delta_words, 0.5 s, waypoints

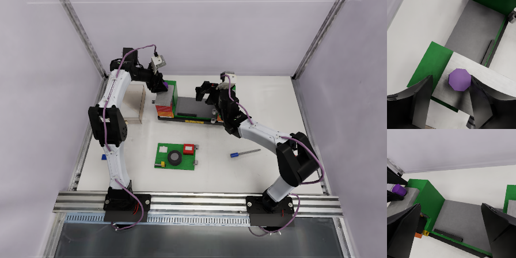R 56 712 611, -30 9 95, 90 37 25, 89. L -142 756 675, 82 50 28, 34 -5 -94, 52. Camera 956, 0 87 50, 100 1 0

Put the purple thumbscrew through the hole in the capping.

R open 1 L right 6 up 15 near 9 tipaway 4 ccw 20 tipright 4 open 23
